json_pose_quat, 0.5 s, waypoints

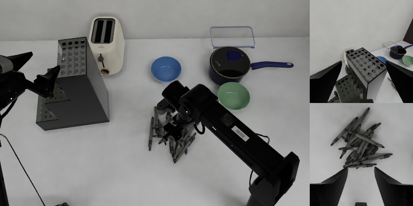R 288 -80 131, 9 7 -99, 66 -75 1, 55. L 363 287 406, 85 -45 -26, -47 -88 0, 88. Camera 0 0 902, 44 1 -90, 0 -100 -1
{"right": {"position": [0.288, -0.080, 0.131], "rotation": [0.015, -0.934, -0.353, -0.052], "gripper": 0.055}, "left": {"position": [0.363, 0.287, 0.406], "rotation": [0.149, 0.771, -0.191, 0.590], "gripper": 0.088}}

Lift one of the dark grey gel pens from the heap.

{"right": {"position": [0.347, -0.073, 0.103], "rotation": [-0.042, -0.866, -0.497, 0.010], "gripper": 0.022}, "left": {"rotation": [0.149, 0.771, -0.190, 0.589]}}
